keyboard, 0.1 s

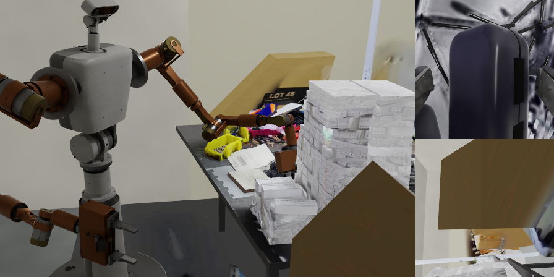R -194 645 969, 90 8 -43, -8 100 3, 84. L 388 845 1742, 14 94 -31, -91 1 -41, 59. Base. Camera 876, 0 34 94, 100 0 0

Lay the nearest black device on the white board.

L> f1
